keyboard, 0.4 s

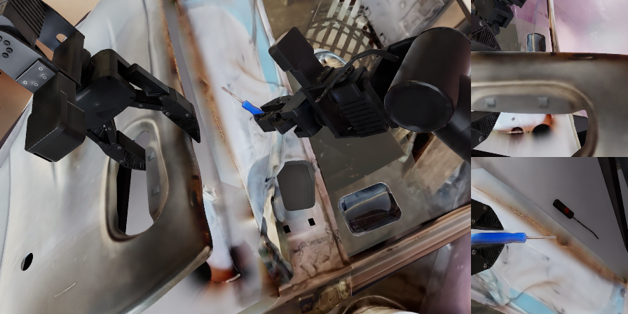R 55 705 351, -47 83 32, 64 7 76, 17. L -82 528 211, 55 81 -21, -81 46 -37, 71. Camera 889, 0 94 35, 100 0 0

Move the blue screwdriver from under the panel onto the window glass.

R> d58 f2 s5 q11 l1 x17 L> x43
